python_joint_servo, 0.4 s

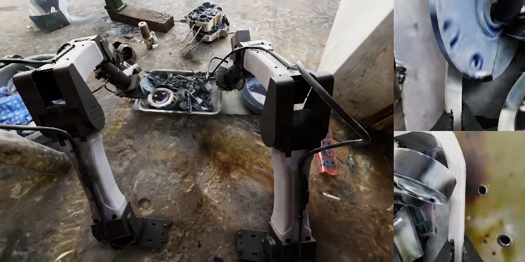R joints 12 140 120 -48 -17 18, 541 -36 43, 29 36 -88, 0 -92 -38, 7. L joints 18 137 119 -70 22 13, 468 285 48, 14 -35 -93, 3 -93 35, 7. Camera 58 -7 557, 46 9 -88, 10 -99 -5
right.servo_j([0.202, 2.446, 2.103, -0.836, -0.304, 0.321])
right.gripper.move(0.007)
left.servo_j([0.306, 2.396, 2.081, -1.221, 0.385, 0.236])
left.gripper.move(0.007)

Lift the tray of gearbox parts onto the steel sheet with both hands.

right.servo_j([0.200, 2.364, 2.058, -0.901, -0.299, 0.329])
right.gripper.move(0.030)
left.servo_j([0.315, 2.342, 2.038, -1.226, 0.368, 0.237])
left.gripper.move(0.030)
